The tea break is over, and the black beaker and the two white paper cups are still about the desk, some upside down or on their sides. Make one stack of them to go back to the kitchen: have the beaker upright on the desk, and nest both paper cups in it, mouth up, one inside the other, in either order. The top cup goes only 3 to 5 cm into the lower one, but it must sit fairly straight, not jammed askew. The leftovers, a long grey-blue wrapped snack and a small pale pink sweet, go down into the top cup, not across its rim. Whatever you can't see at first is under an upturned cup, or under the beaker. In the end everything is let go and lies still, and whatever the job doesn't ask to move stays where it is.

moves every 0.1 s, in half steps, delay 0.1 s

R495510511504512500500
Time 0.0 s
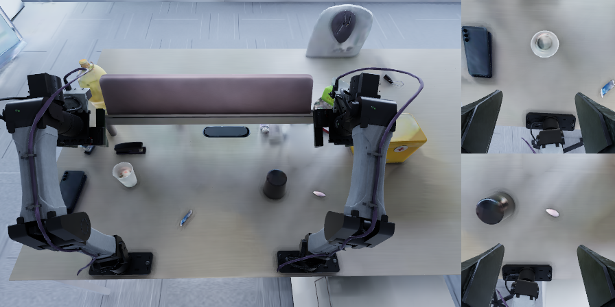C557 R575662368500587549600498502087 L396661366498587550600501503088

R490520519508522499500
R470544518506528501500
R455554509508532503500
R436568502509532505500
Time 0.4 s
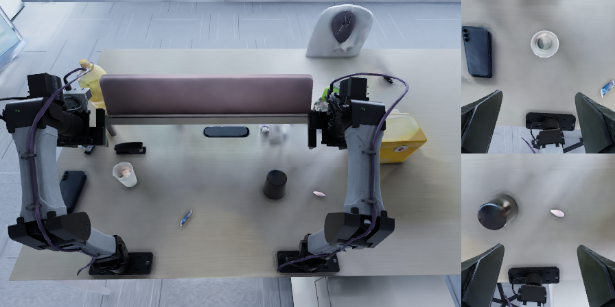C557 R571669370502589546600500496087 L396661366498587550600501503088

R427578499507534505500
R419590500505534505500
R415598500503536508500
R419600496501532506500
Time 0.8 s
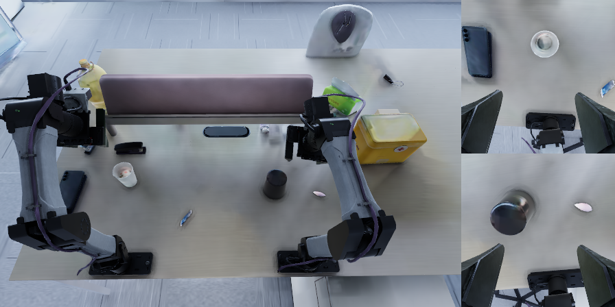C557 R557686367504591541599502487087 L396661366498587550600501503088

R423596493498530504500
R439582491498522500500
R450576488494516499500
R475552493494514497500
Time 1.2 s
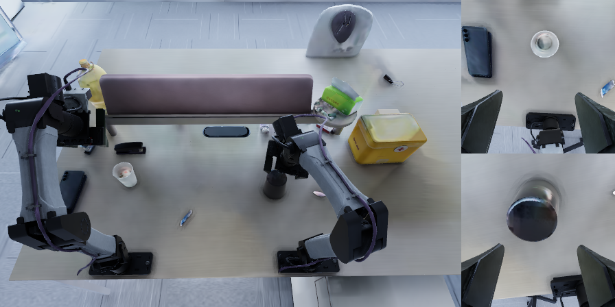C557 R544702363505593535598502479087 L396661366498587550600501503088

R492528499498510496500
R502508504502508496500
R506504501502506496500
R508504499499504494500
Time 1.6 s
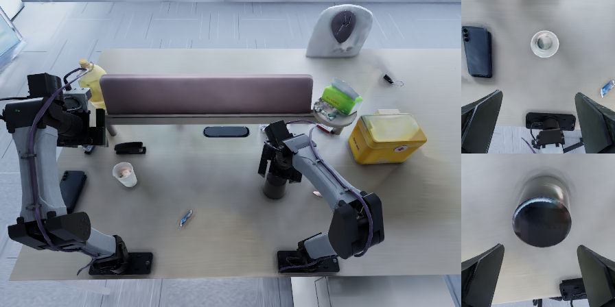C557 R541707363506594533597503476087 L396661366498587550600501503088

R508504497499504494500
R507506495
R505506495
R503504496
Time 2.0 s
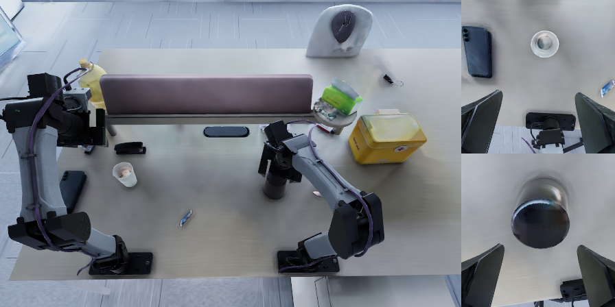C557 R541707363508594534597501474087 L396661366498587550600501503088

R502502498
hold
hold
hold
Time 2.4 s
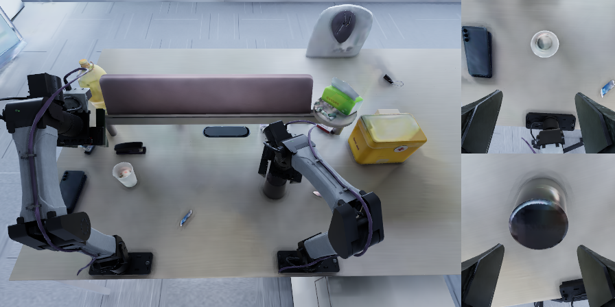C557 R542707363509594534597500474087 L396661366498587550600501503088

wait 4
R496514515504498503500
R490530533511498505500
R494552533509498505500
R496562533506498503500
R498556531506498503500
R498546532506498503500
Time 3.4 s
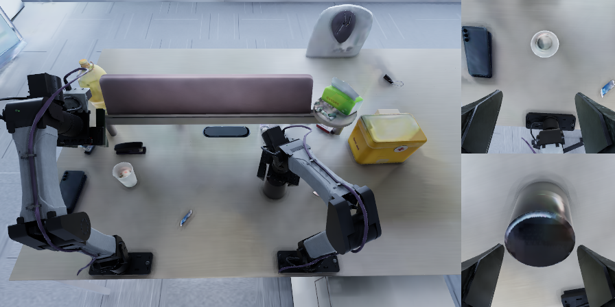C557 R541716364509594532597499474087 L396661366498587550600501503088

R501538526506498503500
R504536518502498502500
R504524514
R504512514
